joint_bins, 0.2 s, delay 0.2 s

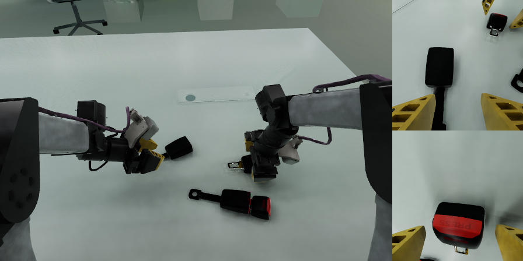R joints 7 114 74 -35 -8 96, 405 -156 28, 22 17 -96, -97 -1 -23, 74. L joints 1 115 66 -11 53 50, 424 105 69, 31 -79 -53, -91 -40 7, 48. Camera -5 32 575, 70 -5 -71, -8 -100 0

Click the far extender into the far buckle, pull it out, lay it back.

128 121 128 121 128 128 200 128 128 128 129 128 128 128
